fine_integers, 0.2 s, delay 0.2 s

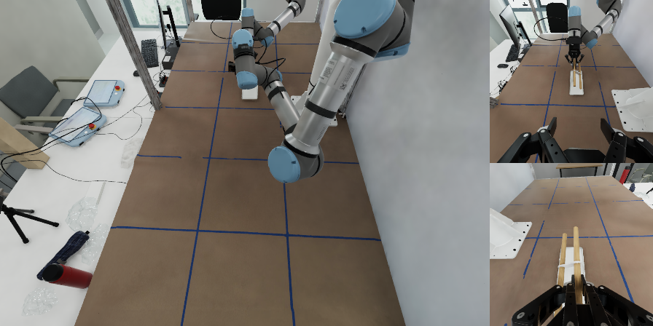R 414 -238 141, -2 58 -82, 100 -2 -3, 16. L 413 119 338, -1 -58 -82, -100 1 0, 87. Camera 361 1117 1010, 4 -57 -82, -100 -4 -2
41407,-23809,14147,-18859,-18371,-5620,1608,41301,11895,33831,18574,-18804,5847,8717

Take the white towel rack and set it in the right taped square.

41369,-23890,13656,-18867,-18363,-5618,0,41290,11879,33807,18590,-18814,5838,8760
